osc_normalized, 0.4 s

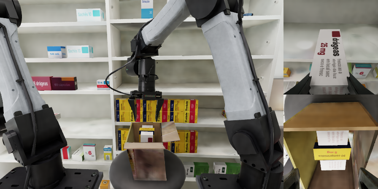R 249 14 160, -18 2 -98, -1 -100 -2, 68. L 281 422 120, 95 1 -32, 2 -100 2, 36. Camera -278 -8 368, 97 6 -24, 6 -100 -1

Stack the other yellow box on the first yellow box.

[-0.001, -0.004, -0.001, 0.000, 0.000, 0.000, -0.39, 0.002, 0.003, -0.004, 0.001, 0.006, -0.002, 0.31]
